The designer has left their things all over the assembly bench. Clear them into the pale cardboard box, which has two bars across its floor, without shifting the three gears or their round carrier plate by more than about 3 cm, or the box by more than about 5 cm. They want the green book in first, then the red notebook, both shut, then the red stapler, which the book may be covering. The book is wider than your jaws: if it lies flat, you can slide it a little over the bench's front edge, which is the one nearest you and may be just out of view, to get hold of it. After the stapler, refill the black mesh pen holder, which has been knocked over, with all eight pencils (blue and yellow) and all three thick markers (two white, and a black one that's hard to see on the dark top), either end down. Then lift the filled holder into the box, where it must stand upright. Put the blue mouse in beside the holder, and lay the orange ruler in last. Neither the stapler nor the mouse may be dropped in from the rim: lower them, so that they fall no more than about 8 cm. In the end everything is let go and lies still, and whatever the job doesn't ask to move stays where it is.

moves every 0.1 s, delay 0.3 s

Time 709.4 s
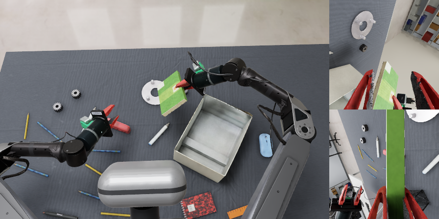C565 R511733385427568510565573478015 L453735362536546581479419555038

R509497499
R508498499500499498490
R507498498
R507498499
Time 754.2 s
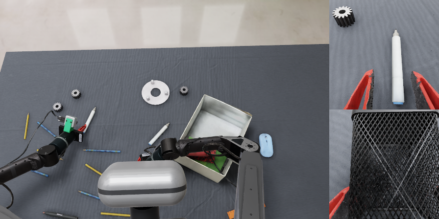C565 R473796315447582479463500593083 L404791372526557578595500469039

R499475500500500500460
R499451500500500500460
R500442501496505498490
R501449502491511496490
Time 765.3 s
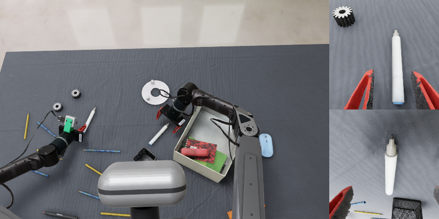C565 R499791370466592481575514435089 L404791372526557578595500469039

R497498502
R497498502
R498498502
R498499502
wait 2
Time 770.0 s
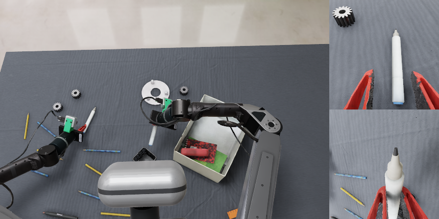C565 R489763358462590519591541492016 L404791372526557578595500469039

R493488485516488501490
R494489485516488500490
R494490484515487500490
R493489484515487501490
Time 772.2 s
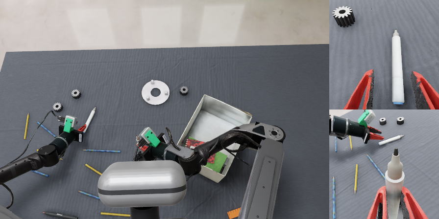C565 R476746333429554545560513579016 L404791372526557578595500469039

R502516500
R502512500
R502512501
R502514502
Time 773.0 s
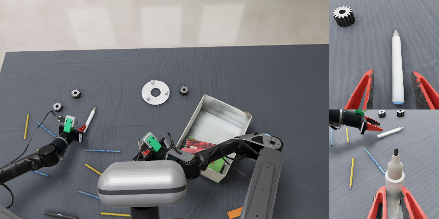C565 R477757333429554545560513579016 L404791372526557578595500469039

R502512501
R502513501
R502514501
R502517500
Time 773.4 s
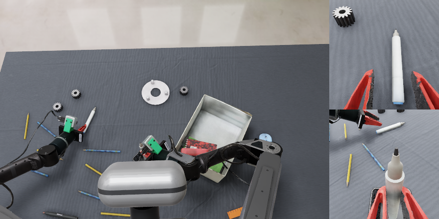C565 R477762332429554545560514579016 L404791372526557578595500469039

R502516500
R502516501
R503516501
R503513501
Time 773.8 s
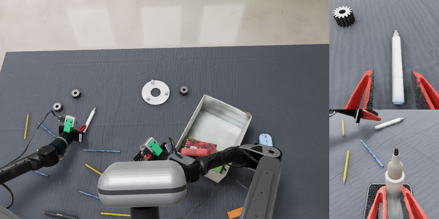C565 R477768332429554545560513579016 L404791372526557578595500469039

R502509500
R501506501
R501504501501500500516
R501502501501500500516
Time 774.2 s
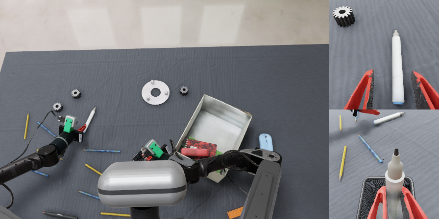C565 R478773332429554545560514579016 L404791372526557578595500469039

R501501501500500499513
hold
R511480494
R521459487
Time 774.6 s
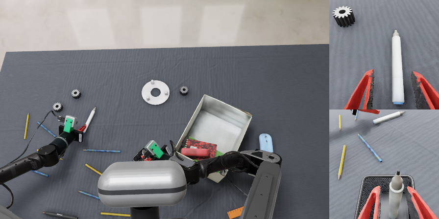C565 R478774332429554545560513579029 L404791372526557578595500469039

R517466491
R508488498
R502501500
hold
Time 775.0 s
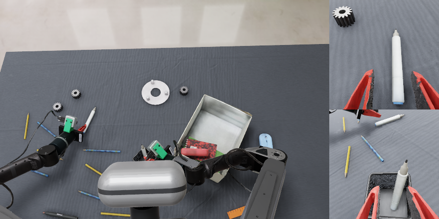C565 R482765329429554545560513579030 L404791372526557578595500469039

hold
hold
hold
hold
hold
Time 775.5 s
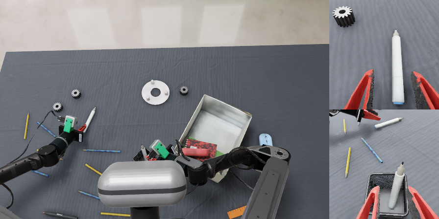C565 R483764329429554545560512579030 L404791372526557578595500469039

R509500494500500499500
R531501479498501494500
R558501460496501487500
R576498445495500483500
R580494439495500482500
R571492444496500484500
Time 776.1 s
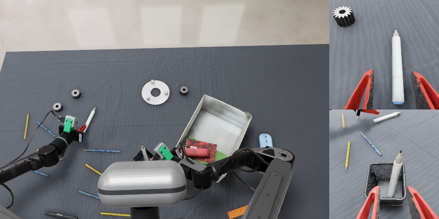C565 R491764324433559545561510578030 L404791372526557578595500469039

R547492461497499489500
R521496483499500495500
R506499497
hold
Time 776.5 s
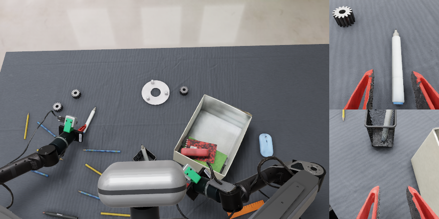C565 R519762303447575540562501579030 L404791372526557578595500469039

hold
hold
hold
hold
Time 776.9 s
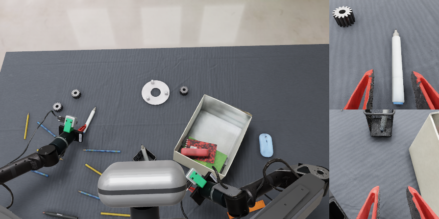C565 R522762301450577540562500578030 L404791372526557578595500469039

hold
L503505501
L507510502
L509514502
L514515502
L512515503
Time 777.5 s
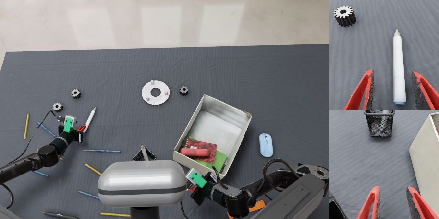C565 R522762301450576540562499579030 L403791372525557578595501469039

L509516504
L507516505
L508516505
L508512504
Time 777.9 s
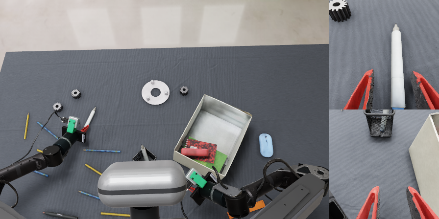C565 R522762301450576540562499579030 L405796373525557578595501469039

L508509502
L506505501500502499461
L505502500500502500461
L503502500500500500475
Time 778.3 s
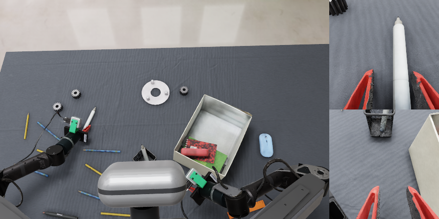C565 R522762301450576540562499579030 L406801375524557578595501470039

L504501499500500499484
L504501499500500499484
L504502499499501500484
L504502499
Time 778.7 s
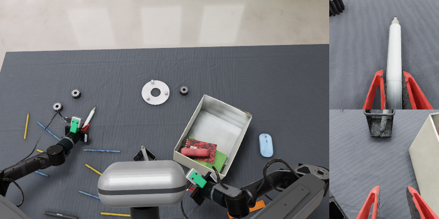C565 R522762301450576540562499579030 L407802375525557578595501468016

L503501499
L502501499
L502501499
L501477499
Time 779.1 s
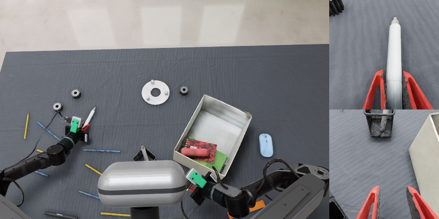C565 R522762301450576540562499579030 L407802375526557578595501468016

L502453499
L499446503506506499490
L487449509512510500490
L485461505513512500490
L487465503512512500490
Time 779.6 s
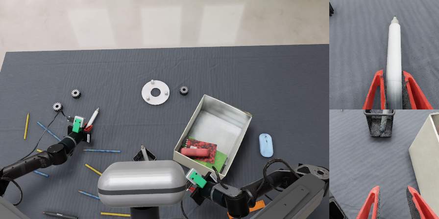C565 R522762301450576540562499579030 L412794373530558576594498465016

L488465503512512500490
L487464504512512500490
L487476504508507501490
L487488504504501503490
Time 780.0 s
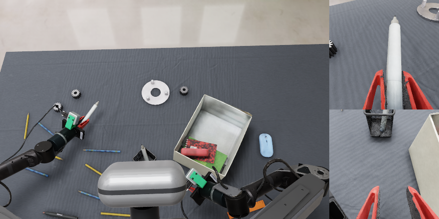C565 R522762301450576540562499579030 L412780374546545577585502448016

L491494503
L493495503
L493494503
L494495502
